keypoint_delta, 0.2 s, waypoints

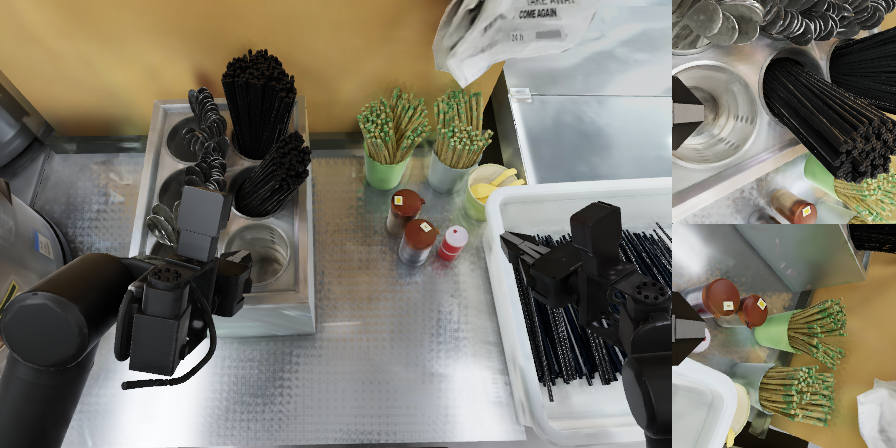R 265 632 269, -42 58 70, 86 0 51, 0. L -136 608 230, 17 79 59, 96 -1 -27, 0. Camera 864, 0 90 43, 100 0 0

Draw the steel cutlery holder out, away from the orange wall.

R444500539491498495490498497 L504492514498511485498511486
